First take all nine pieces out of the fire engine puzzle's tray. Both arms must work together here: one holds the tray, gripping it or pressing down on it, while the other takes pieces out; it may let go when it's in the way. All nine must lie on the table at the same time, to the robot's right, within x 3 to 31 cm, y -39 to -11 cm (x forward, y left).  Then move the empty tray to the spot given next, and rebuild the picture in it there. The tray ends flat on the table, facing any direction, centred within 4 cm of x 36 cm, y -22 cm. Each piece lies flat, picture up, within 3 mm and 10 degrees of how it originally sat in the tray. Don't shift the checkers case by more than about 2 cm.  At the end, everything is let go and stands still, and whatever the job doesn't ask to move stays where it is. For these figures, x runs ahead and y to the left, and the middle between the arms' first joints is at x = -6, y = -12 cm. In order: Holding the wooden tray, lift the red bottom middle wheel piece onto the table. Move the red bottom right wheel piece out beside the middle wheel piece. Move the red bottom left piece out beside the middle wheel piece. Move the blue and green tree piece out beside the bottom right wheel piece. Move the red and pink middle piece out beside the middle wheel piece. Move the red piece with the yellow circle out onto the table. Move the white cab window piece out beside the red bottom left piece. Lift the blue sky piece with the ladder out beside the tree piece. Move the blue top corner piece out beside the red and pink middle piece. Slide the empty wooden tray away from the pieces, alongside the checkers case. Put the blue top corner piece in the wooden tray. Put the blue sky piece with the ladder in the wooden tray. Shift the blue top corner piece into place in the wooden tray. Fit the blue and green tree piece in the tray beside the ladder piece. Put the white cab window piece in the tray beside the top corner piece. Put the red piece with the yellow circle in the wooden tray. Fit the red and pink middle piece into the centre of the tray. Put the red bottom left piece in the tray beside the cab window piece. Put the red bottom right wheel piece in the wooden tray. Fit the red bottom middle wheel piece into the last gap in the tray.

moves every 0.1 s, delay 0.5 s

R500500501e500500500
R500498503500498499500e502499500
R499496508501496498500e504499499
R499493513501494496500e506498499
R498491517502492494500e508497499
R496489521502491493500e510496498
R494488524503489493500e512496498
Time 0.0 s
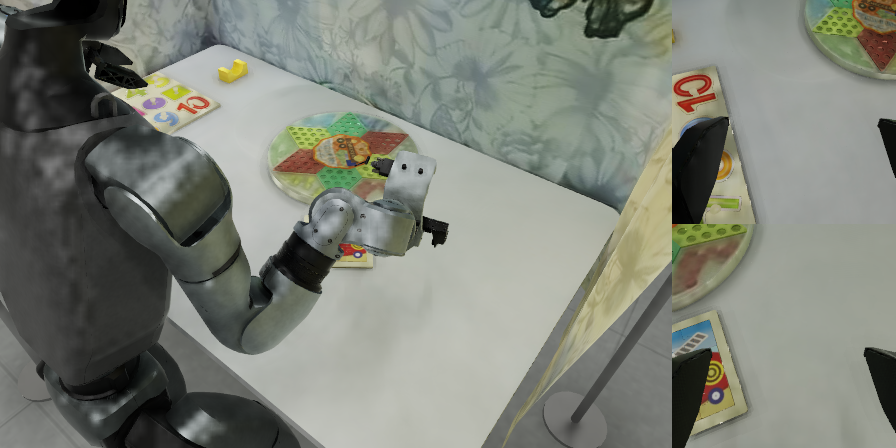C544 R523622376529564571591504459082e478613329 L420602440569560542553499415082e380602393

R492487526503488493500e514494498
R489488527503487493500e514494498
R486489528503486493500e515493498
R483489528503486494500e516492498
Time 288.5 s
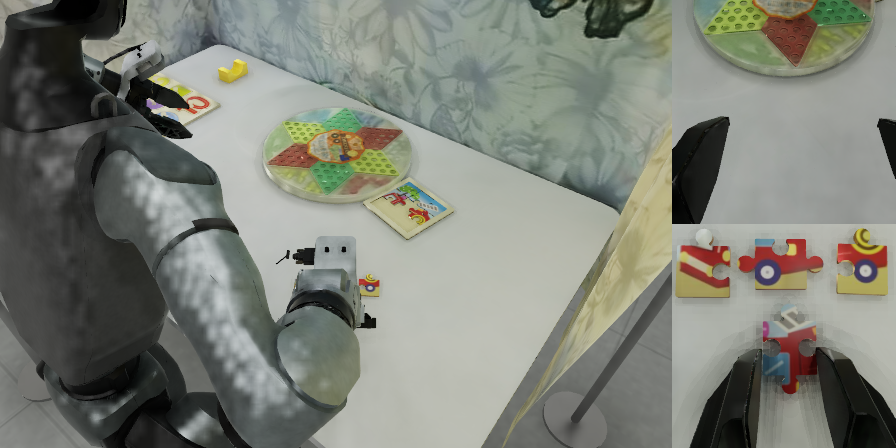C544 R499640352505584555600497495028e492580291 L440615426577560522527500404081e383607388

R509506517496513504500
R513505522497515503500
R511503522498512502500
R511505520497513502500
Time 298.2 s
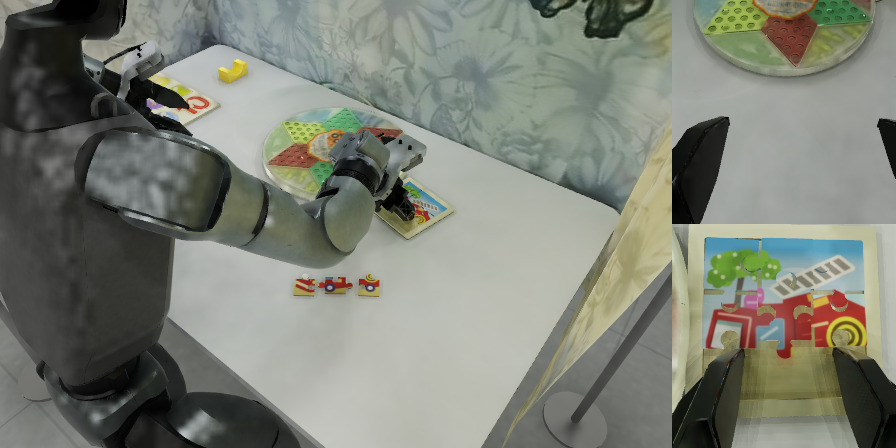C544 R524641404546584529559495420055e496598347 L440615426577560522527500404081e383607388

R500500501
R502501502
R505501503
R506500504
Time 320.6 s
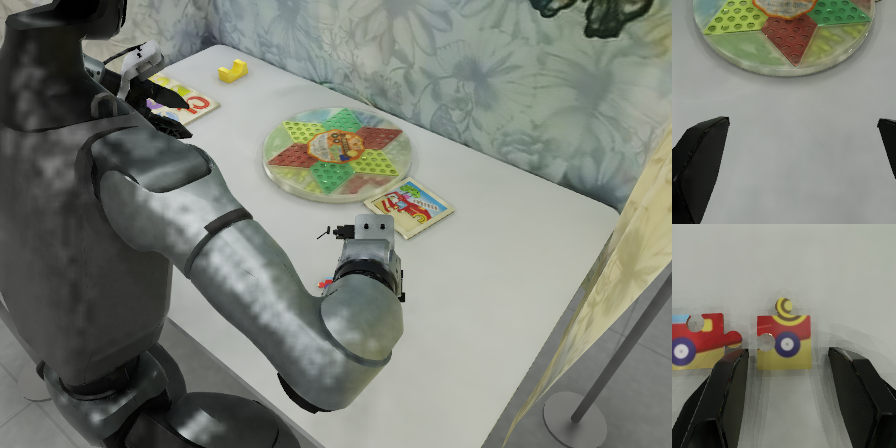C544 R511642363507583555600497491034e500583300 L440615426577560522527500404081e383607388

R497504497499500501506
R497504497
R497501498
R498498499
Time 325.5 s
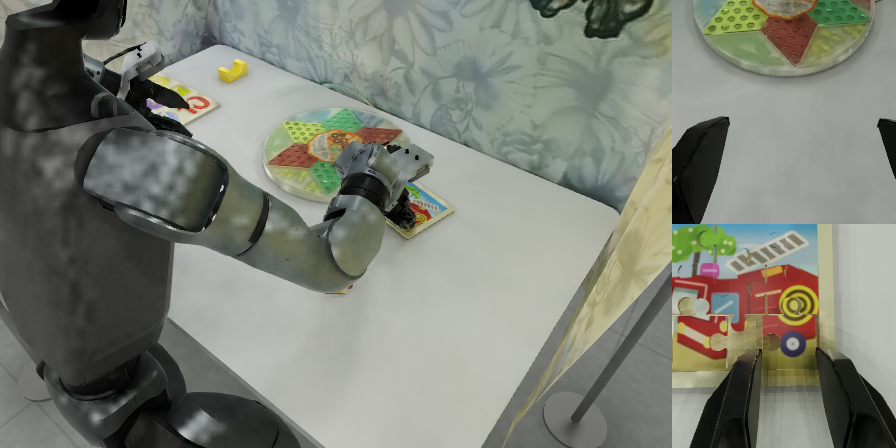C544 R525640397545584530560497420028e498599340 L440615426577560522527500404081e383607388

hold
R499501500
R499503499
R499504500
R499506499
R499506498
R500506497
R500505497
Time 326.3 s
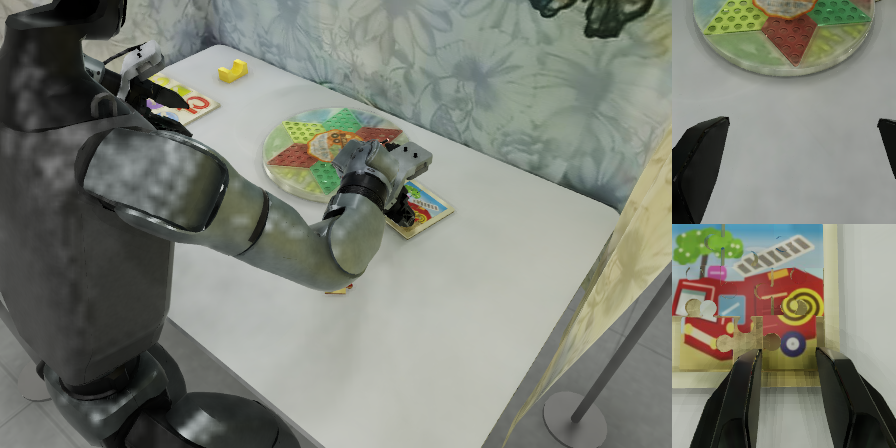C544 R525640398545584531560497420028e498599340 L440615426577560522527500404081e383607388

R500504497
R500504497499501501514
R499504497499501501506
R499503497
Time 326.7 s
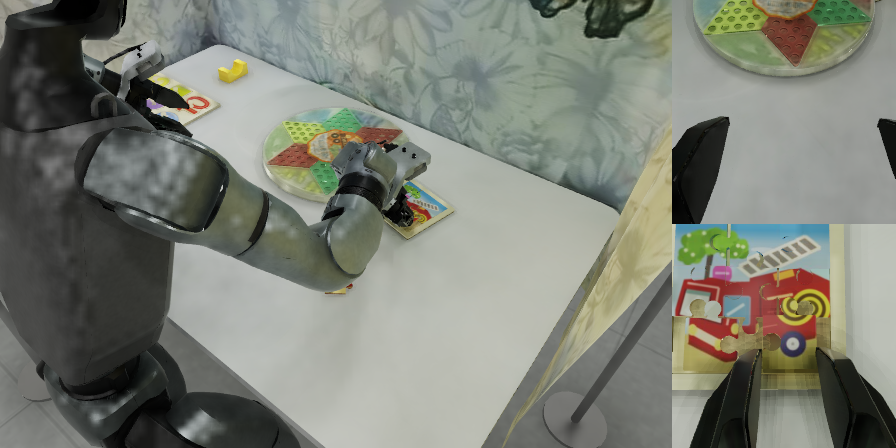C544 R525640399545584531561497421028e498599340 L440615426577560522527500404081e383607388

R500502497
R500503497
R500502498
R500502497
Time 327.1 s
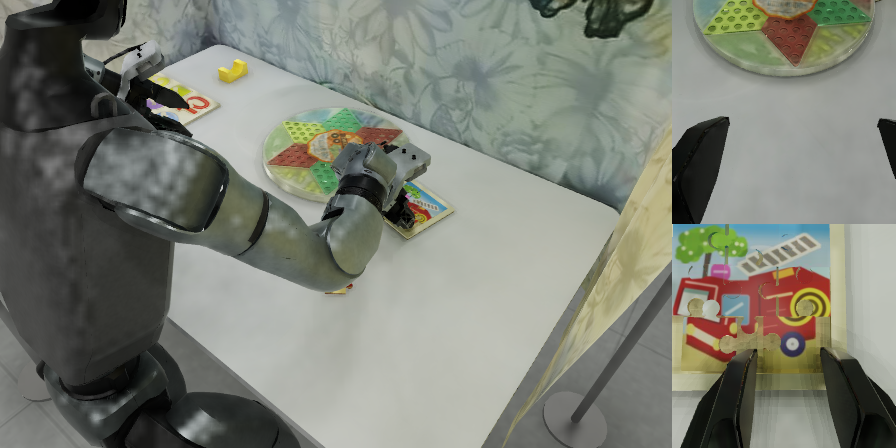C544 R525641398545584531560497420037e498599340 L440615426577560522527500404081e383607388

R500503497
R500502498
R500499497
R500495497
R501492499
R502490501
R500493506501500501466
R498498508500500501466
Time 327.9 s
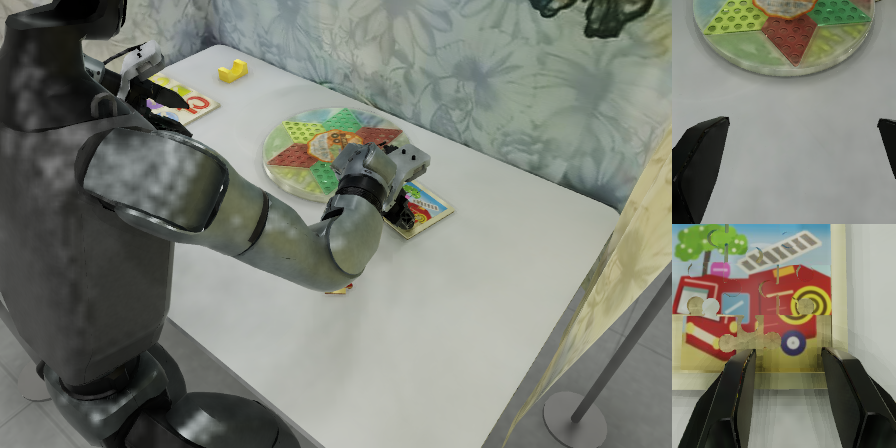C544 R525641398545584531560497420034e498599340 L440615426577560522527500404081e383607388

R497502508500501501482
R496502507
R498502506
R499501505
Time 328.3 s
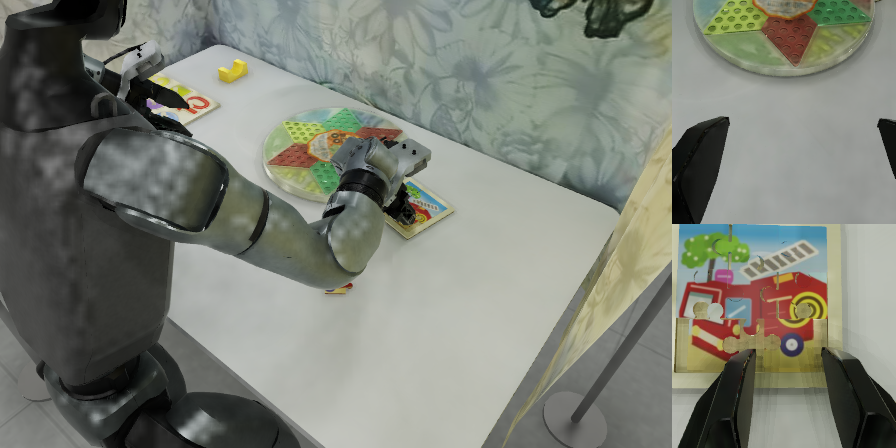C544 R525638399545584531561497421019e498599341 L440615426577560522527500404081e383607388

R499504503
R499506503
R500505502
R501502501
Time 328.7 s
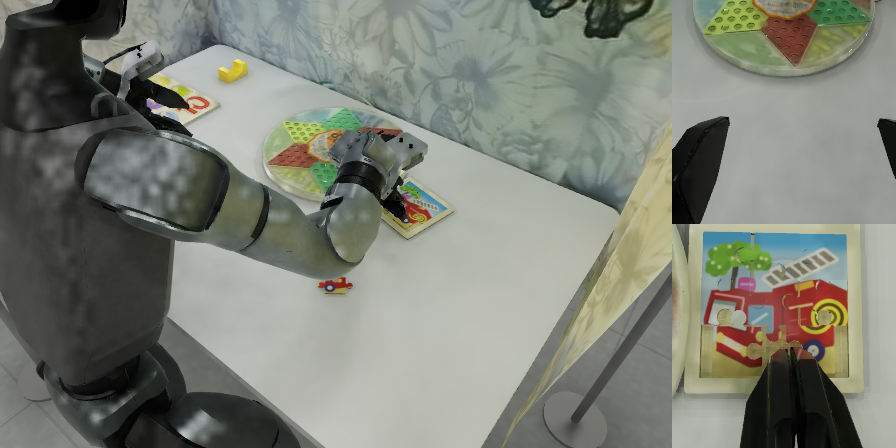C544 R523638402544584531561498420000e498598344 L440615426577560522527500404081e383607388

hold
hold
hold
R500503501
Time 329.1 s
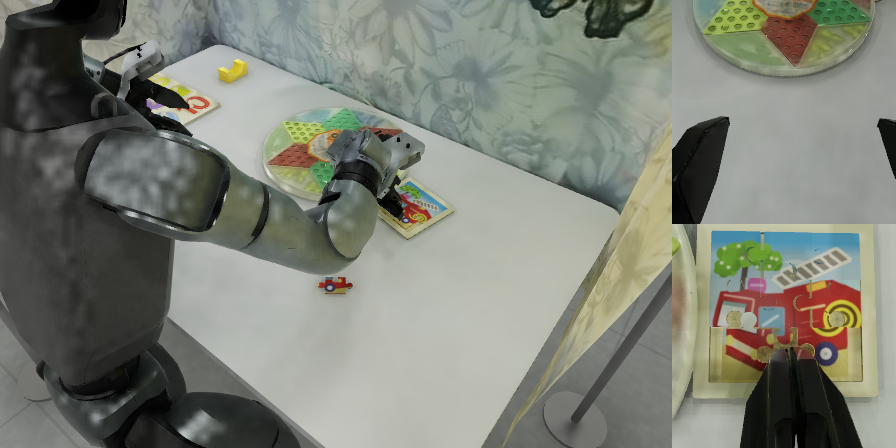C544 R523640403544584531560497420000e497598345 L440615426577560522527500404081e383607388

R499505502
R499505501
R499504500
R500502499
R500502499
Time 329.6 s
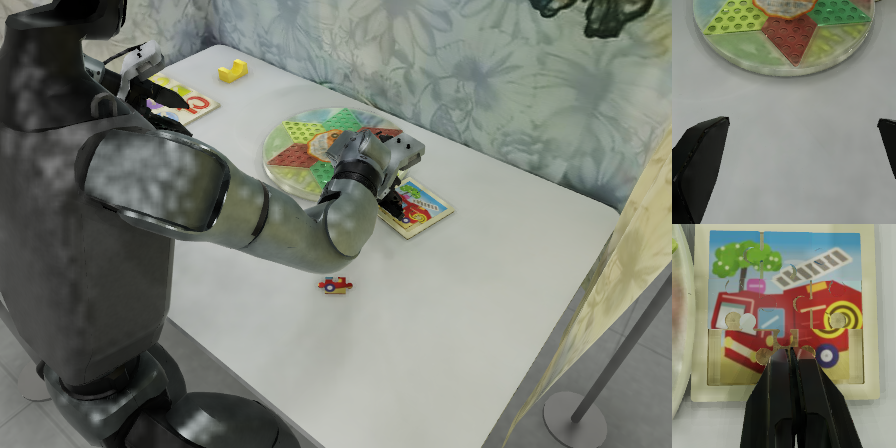C544 R523640404545584531560497420000e497598345 L440615426577560522527500404081e383607388

R500502498
R500502498
R500502498499500500514
R500502498499500500509
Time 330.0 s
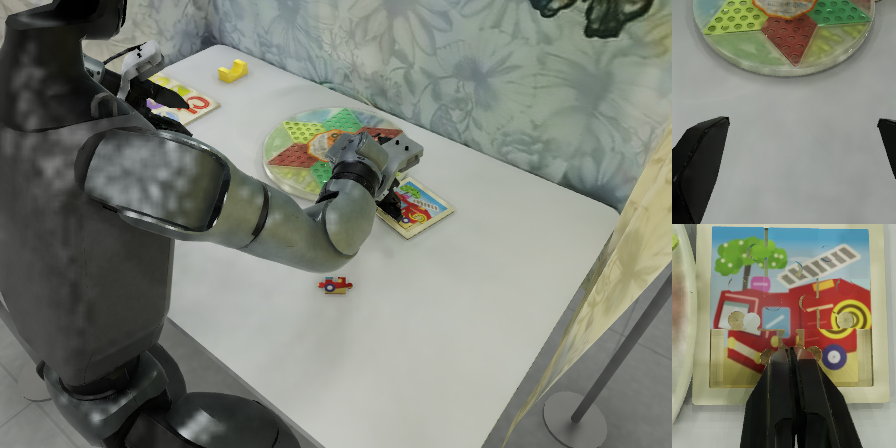C544 R522641404545584531560497420000e496598346 L440615426577560522527500404081e383607388

R501502497499500500512
R501502498500500500506
R501502498500500500511
R501501497499501500508
R500502497
R500502497
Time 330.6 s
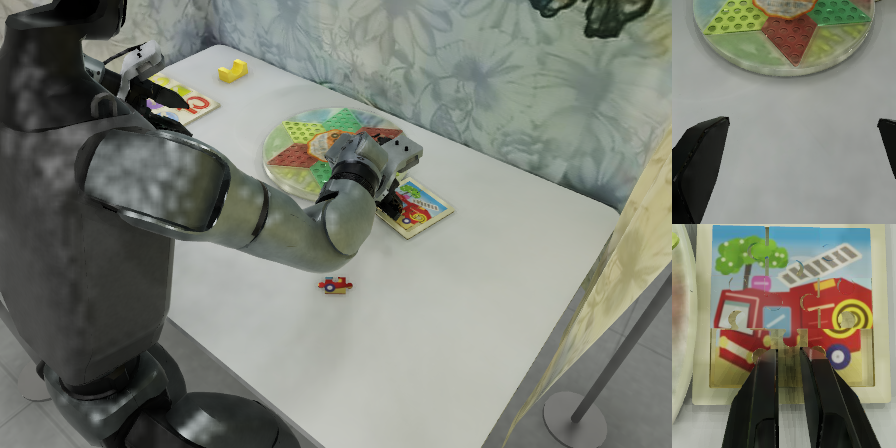C544 R522641404545584531560497420012e496598346 L440615426577560522527500404081e383607388

R499502498
R499502498
R499502498
R499502498
